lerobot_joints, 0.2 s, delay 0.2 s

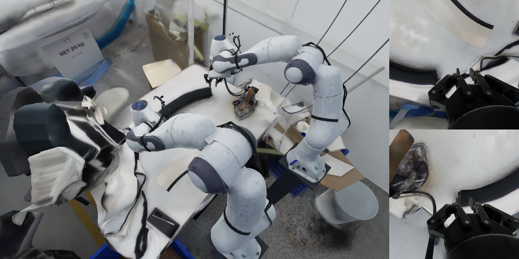R joints -3 32 9 -92 -4 124 40, 692 -253 157, 1 3 -100, 58 81 3, 36. L joints -11 13 13 -119 -1 134 -27, 586 335 161, 3 3 -100, -48 88 1, 35. Camera 17 525 1139, 42 -38 -83, -67 -74 0
{"right_j1.pos": -3.4, "right_j2.pos": 31.6, "right_j3.pos": 8.8, "right_j4.pos": -91.8, "right_j5.pos": -3.5, "right_j6.pos": 124.1, "right_j7.pos": 40.4, "right_grip.pos": 41, "left_j1.pos": -10.7, "left_j2.pos": 13.5, "left_j3.pos": 13.4, "left_j4.pos": -119.4, "left_j5.pos": -1.1, "left_j6.pos": 134.4, "left_j7.pos": -27.0, "left_grip.pos": 40}

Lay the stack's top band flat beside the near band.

{"right_j1.pos": -2.6, "right_j2.pos": 41.5, "right_j3.pos": 7.4, "right_j4.pos": -78.8, "right_j5.pos": -5.5, "right_j6.pos": 120.3, "right_j7.pos": 40.0, "right_grip.pos": 40, "left_j1.pos": -10.8, "left_j2.pos": 27.6, "left_j3.pos": 10.9, "left_j4.pos": -100.7, "left_j5.pos": -5.7, "left_j6.pos": 127.6, "left_j7.pos": -28.8, "left_grip.pos": 39}
